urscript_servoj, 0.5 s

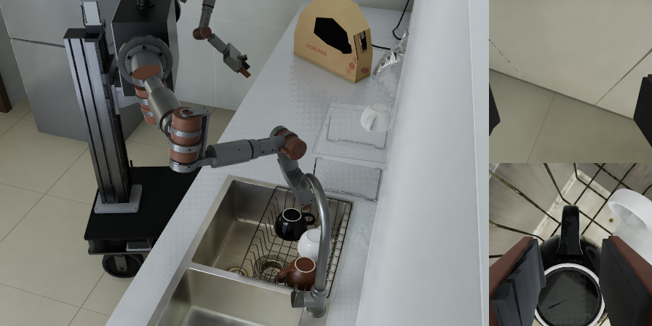R joints 8 8 -17 -98 87 62 13, 579 -574 44, 31 8 -95, 27 -96 0, 29. L joints -66 -5 165 -127 58 67 -139, 446 551 -118, 69 0 -73, 0 -100 0, 72. Torso joints 470. Base. Head -49 40. Camera 360 -1737 1136, 3 78 -63, 100 -3 0
servoj([0.1309, 0.1432, -0.2937, -1.7076, 1.5159, 1.0740, 0.2336]) # right
rq_move(153) # right
servoj([-1.1597, -0.0801, 2.8860, -2.2145, 1.0177, 1.1729, -2.4335]) # left
rq_move(0) # left
set_torso([0.470])
set_base([0.000, 0.000, 0.0000])
set_head([-0.8498, 0.6992])

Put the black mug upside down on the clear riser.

servoj([0.0719, 0.2369, -0.3013, -1.6097, 1.5354, 1.0479, 0.2475]) # right
rq_move(156) # right
set_base([0.000, 0.000, 0.0002])
